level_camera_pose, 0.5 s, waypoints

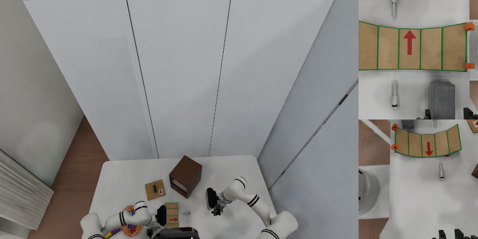R 160 1116 345, -24 97 0, -4 -1 100, 18. L -196 1200 268, 0 100 0, 8 0 -100, 55. Camera 1271, -2 72 69, 100 3 0
R540779336476597500496499600018 L451800317500600500508500400055

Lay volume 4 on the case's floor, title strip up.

R540779336476597499496500600018 L436786320500600500584500445056
